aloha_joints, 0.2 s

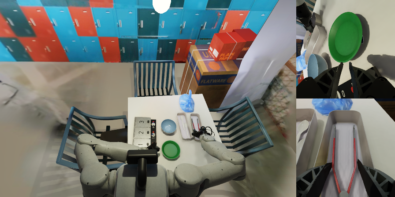R joints -30 -17 -19 -76 94 -8 -3, 487 -479 20, 76 -2 -65, -2 -100 0, 51. L joints 30 -58 20 -119 8 41 -7, 290 -123 83, 40 -64 -66, -57 39 -72, 17. Camera -123 -10 1219, 62 -2 -78, -1 -100 2
[0.521, -1.006, 0.351, -2.078, 0.137, 0.715, -0.128, 0.20, -0.529, -0.294, -0.323, -1.321, 1.649, -0.138, -0.054, 0.63]

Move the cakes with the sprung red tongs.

[0.605, -0.942, 0.250, -2.110, 0.034, 0.739, -0.053, 0.22, -0.536, -0.304, -0.325, -1.309, 1.650, -0.142, -0.049, 0.61]
